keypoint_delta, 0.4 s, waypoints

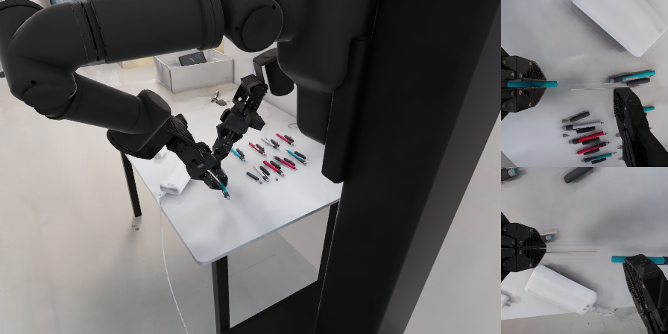R -103 560 935, -44 88 -15, -84 -47 -29, 2. L -77 560 792, 37 83 41, 83 -50 27, 11. Camera 617, 1 54 84, 100 -1 0

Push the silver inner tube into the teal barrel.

R501500490486495498494497502 L500501500492504498509494504
